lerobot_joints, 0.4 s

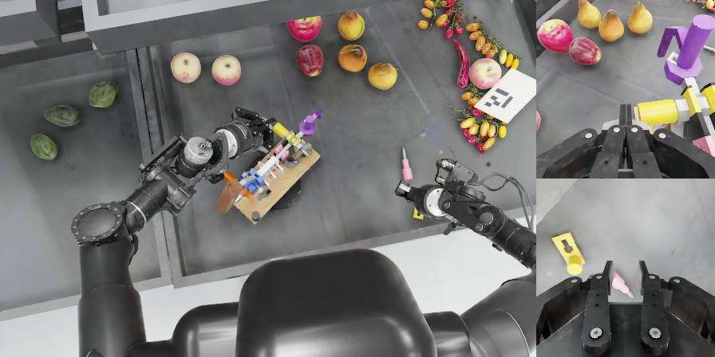R joints 26 -45 18 75 -51 13 -21, 307 -339 97, 30 15 -94, 51 81 29, 31. L joints -57 5 -11 -49 -61 12 12, 487 -11 219, 45 -62 -64, -83 -56 -4, 0. Camera 95 30 1314, 23 -2 -97, -9 -100 0
{"right_j1.pos": 26.3, "right_j2.pos": -44.8, "right_j3.pos": 18.2, "right_j4.pos": 74.6, "right_j5.pos": -50.5, "right_j6.pos": 12.8, "right_j7.pos": -21.2, "right_grip.pos": 36, "left_j1.pos": -57.4, "left_j2.pos": 4.7, "left_j3.pos": -11.0, "left_j4.pos": -49.3, "left_j5.pos": -60.6, "left_j6.pos": 12.0, "left_j7.pos": 12.3, "left_grip.pos": 0}

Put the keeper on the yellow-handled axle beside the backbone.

{"right_j1.pos": 32.1, "right_j2.pos": -40.2, "right_j3.pos": 10.9, "right_j4.pos": 63.3, "right_j5.pos": -61.5, "right_j6.pos": 21.5, "right_j7.pos": -24.9, "right_grip.pos": 36, "left_j1.pos": -57.4, "left_j2.pos": 4.7, "left_j3.pos": -11.0, "left_j4.pos": -49.3, "left_j5.pos": -60.6, "left_j6.pos": 12.0, "left_j7.pos": 12.3, "left_grip.pos": 0}
